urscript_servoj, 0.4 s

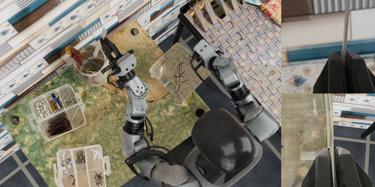R joints -23 -13 -11 -24 -13 76 37, 304 -202 39, 66 12 -74, 17 -99 -1, 2. L joints -65 24 -23 -3 -25 25 35, 450 74 344, 95 -2 32, 2 -99 -14, 2. Camera 129 188 1258, 14 -11 -98, -59 -81 1
servoj([-0.4016, -0.2353, -0.1835, -0.4138, -0.2235, 1.3343, 0.6382]) # right
rq_move(248) # right
servoj([-1.1424, 0.4233, -0.4056, -0.0440, -0.4382, 0.4280, 0.6037]) # left
rq_move(248) # left

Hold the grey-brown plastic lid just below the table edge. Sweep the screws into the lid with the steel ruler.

servoj([-0.5536, -0.1311, -0.0530, -0.2976, -0.2589, 1.3522, 0.5379]) # right
rq_move(255) # right
servoj([-1.0117, 0.4103, -0.4762, 0.0476, -0.3290, 0.1861, 0.5880]) # left
rq_move(255) # left
